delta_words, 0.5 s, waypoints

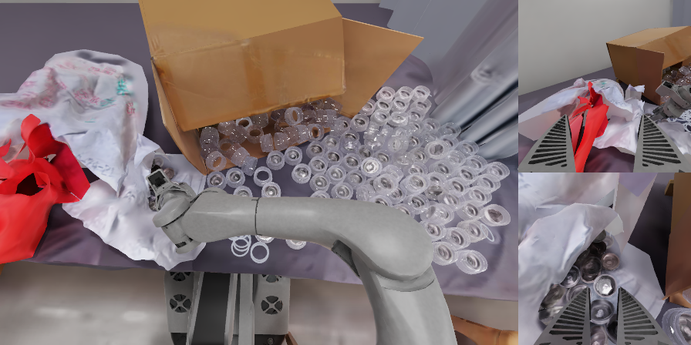R -280 657 268, -40 77 51, 79 0 62, 47. L -486 341 14, 0 37 93, 95 28 -11, 118. Camera 690, -1 89 45, 100 1 0

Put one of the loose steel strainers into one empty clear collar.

R left 7 up 1 away 12 tipaway 0 open 1
